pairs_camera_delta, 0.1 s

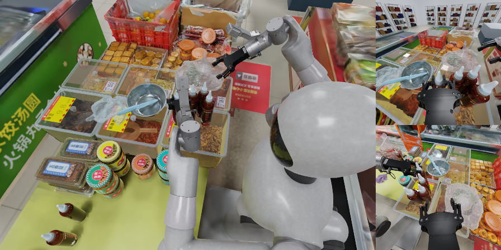R 127 -235 861, -80 42 43, -16 -83 53, 71. L -42 -111 819, -21 -58 79, 98 -18 13, 26. Camera 992, 1 -55 -84

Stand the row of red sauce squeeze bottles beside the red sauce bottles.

L: position x=+1 y=-3 z=-5 rotation rx=+0.1 ry=+0.0 rz=+0.0 grip=-12
